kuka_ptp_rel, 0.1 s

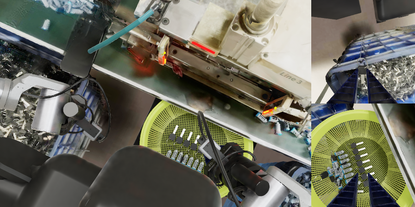R joints -34 -75 69 -133 -41 39 -86, 232 -127 -7, 20 51 -84, 95 -31 4, 22. L joints -32 77 -77 -131 37 62 115, 159 280 -69, 0 -1 -100, -98 22 -1, 19. Camera 139 -4 1051, 14 7 -99, 42 -91 0

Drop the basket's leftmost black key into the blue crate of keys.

R: PTP_REL {A1 -4.10, A2 3.36, A3 1.75, A4 1.17, A5 -3.57, A6 3.94, A7 -4.12}
R: GRIP(20.8)
L: PTP_REL {A1 3.32, A2 1.64, A3 1.53, A4 3.80, A5 0.77, A6 -4.90, A7 1.16}
L: GRIP(0.0)
